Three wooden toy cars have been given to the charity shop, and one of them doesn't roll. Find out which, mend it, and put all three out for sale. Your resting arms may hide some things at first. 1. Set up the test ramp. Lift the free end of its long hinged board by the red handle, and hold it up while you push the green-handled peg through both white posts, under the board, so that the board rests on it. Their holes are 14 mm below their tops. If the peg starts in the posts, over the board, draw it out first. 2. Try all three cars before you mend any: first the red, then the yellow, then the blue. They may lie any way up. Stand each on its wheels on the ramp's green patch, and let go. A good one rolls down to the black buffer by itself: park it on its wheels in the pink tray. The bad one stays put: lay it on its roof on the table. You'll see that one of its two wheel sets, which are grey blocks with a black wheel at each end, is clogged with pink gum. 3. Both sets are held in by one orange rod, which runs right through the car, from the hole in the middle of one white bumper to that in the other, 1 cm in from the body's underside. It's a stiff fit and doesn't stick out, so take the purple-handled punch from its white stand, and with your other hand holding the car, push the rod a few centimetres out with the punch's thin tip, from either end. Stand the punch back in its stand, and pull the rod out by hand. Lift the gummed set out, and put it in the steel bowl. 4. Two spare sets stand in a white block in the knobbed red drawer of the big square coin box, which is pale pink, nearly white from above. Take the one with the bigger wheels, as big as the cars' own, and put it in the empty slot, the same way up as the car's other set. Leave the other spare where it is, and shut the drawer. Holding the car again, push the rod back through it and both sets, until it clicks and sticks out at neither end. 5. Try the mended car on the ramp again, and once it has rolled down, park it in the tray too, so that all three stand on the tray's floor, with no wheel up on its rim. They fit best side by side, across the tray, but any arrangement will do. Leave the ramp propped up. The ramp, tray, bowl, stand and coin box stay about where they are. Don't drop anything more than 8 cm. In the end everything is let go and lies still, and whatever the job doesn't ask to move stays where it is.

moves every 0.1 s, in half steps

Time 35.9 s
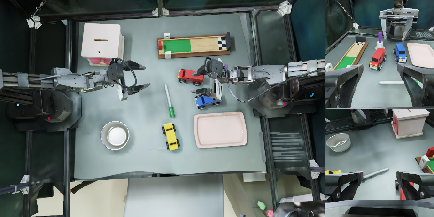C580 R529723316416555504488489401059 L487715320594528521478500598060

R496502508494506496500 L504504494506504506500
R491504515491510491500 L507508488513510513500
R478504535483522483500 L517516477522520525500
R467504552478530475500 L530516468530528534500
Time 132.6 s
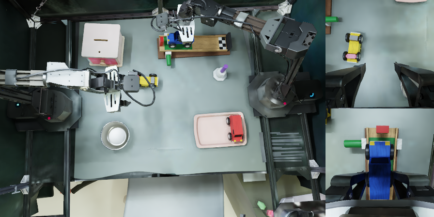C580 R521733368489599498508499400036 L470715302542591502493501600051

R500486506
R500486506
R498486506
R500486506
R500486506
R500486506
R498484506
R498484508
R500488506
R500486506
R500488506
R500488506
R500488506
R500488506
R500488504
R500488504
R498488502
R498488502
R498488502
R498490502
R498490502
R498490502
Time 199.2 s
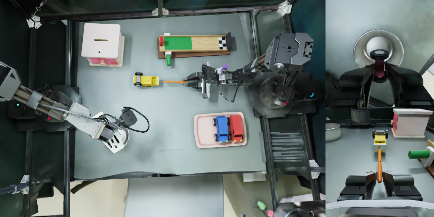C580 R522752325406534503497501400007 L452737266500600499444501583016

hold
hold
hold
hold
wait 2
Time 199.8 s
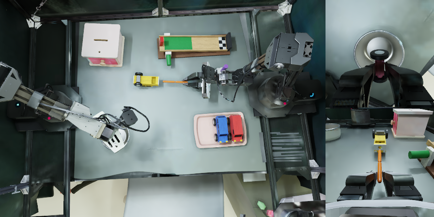C580 R522752325406534503497501400007 L452737267500600500444500583016

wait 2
L500510498
L500522500
L498542500
L496558500
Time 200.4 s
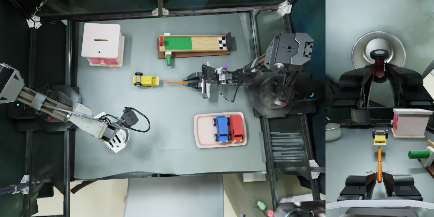C580 R522752325406534503497501400007 L452742266500600499444501583016

L496562500
L498560500
L498546500
L498534500
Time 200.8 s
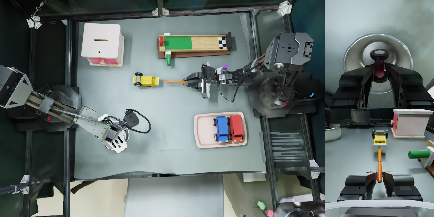C580 R522752325406534503497501400007 L452751266500600499444501583016

L498518502
L496508502
L496502502502500502521
L498502502502500502521
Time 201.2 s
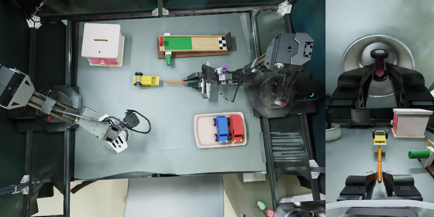C580 R522752325406534503497501400007 L452752266500600499444500583026

L498500502500500500517
hold
hold
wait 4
L500482500
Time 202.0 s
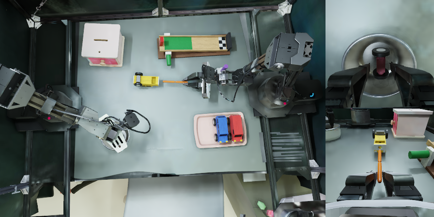C580 R522752325406534503497501400007 L452752266499600500444500583035

L500466500
L505430512506500496500
L513400523512500495500
L514410565527490490500
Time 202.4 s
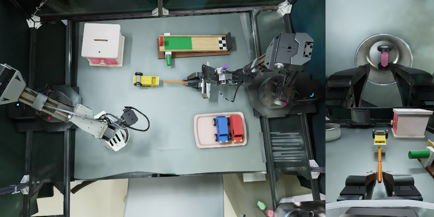C580 R522752325406534503497501400007 L451741270500600505444496583035

L508434601539482488500
L500466628547472487500
L491484642549468489500
L481496641549464493507
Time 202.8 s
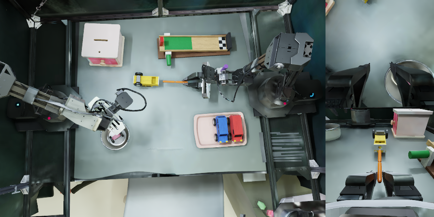C580 R522752325406534503497501400007 L451736291504595531430480569037

L477500637548462495507
L476502633548464497506
L474502631550464501500
L474504629550464505500
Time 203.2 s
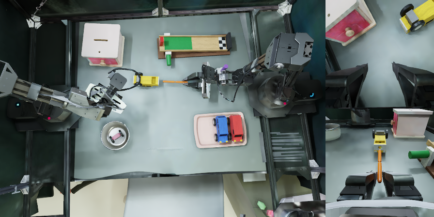C580 R522752325406534503497501400007 L447736314495582556416466543043

L474506627550464507500
L472510623548466509505
L469514618545466511505
L466524596531472512500
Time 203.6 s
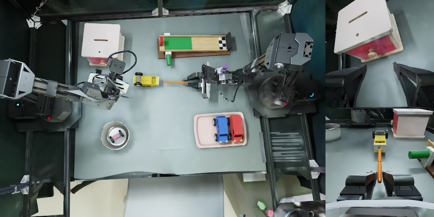C580 R522752325406534503497501400007 L442738335478565573412455514048

L465532578519478511500
L468538556507486508500
L471542542502492504500
L474538526498494502500
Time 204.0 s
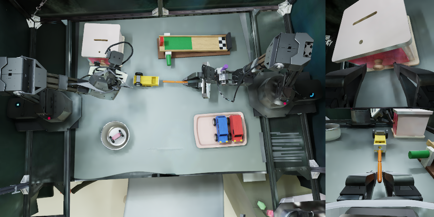C580 R522752325406534503497501400007 L437744344470561573413452504048

L475534516496494504500
L484522507
L492512503
L496506502
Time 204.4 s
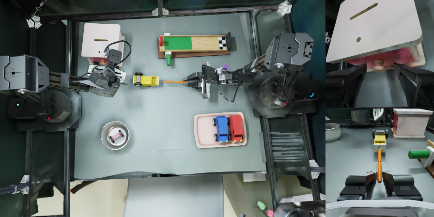C580 R522752325406534503497501400007 L435747346468563571413451504048

L496504502
L496504502
L496502502
L496502502
L496502502
L496502502
L496502502
L496502502
L496502502
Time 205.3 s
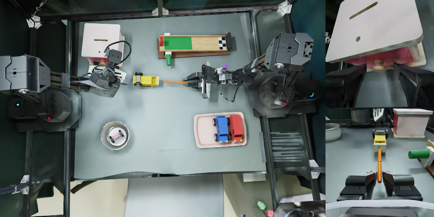C580 R522752325406534503497501400007 L434747346468562571413451504048

hold
hold
hold
L498500500502500500460
L500500500500500500460
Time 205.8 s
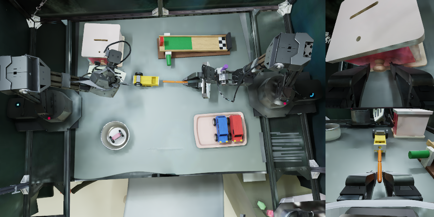C580 R522752325406534503497501400007 L434747346467562571413451503029

L500500500500500500465
L500500500500500500478
L500500500500500500478
L500500500500500500478
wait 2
L501500486
L500500474
